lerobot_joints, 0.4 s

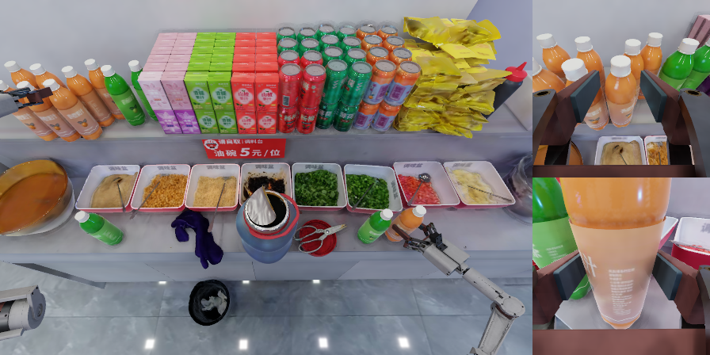R joints 118 -72 -54 -71 67 76 -71, 716 -498 103, 82 50 -27, 51 -86 -1, 61. L joints -157 -72 98 -73 -19 73 -2, 927 566 477, 90 0 -43, 0 -100 1, 46. Torso joints 514. Base. Camera 395 -40 882, 54 1 -84, 0 -100 -1
{"right_j1.pos": 117.8, "right_j2.pos": -72.3, "right_j3.pos": -54.1, "right_j4.pos": -71.1, "right_j5.pos": 66.7, "right_j6.pos": 76.2, "right_j7.pos": -70.8, "right_grip.pos": 78, "left_j1.pos": -156.6, "left_j2.pos": -71.7, "left_j3.pos": 98.1, "left_j4.pos": -72.5, "left_j5.pos": -19.3, "left_j6.pos": 72.7, "left_j7.pos": -2.5, "left_grip.pos": 59, "t1.pos": 513.5, "forward.pos": 0.0, "left.pos": 0.0, "turn_left.pos": 0.0}

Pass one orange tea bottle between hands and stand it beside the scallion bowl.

{"right_j1.pos": 117.3, "right_j2.pos": -72.6, "right_j3.pos": -53.9, "right_j4.pos": -70.4, "right_j5.pos": 66.9, "right_j6.pos": 75.7, "right_j7.pos": -72.0, "right_grip.pos": 25, "left_j1.pos": -157.1, "left_j2.pos": -71.7, "left_j3.pos": 98.4, "left_j4.pos": -70.7, "left_j5.pos": -19.3, "left_j6.pos": 71.4, "left_j7.pos": -2.2, "left_grip.pos": 61, "t1.pos": 513.5, "forward.pos": 0.0, "left.pos": 0.0, "turn_left.pos": 0.0}
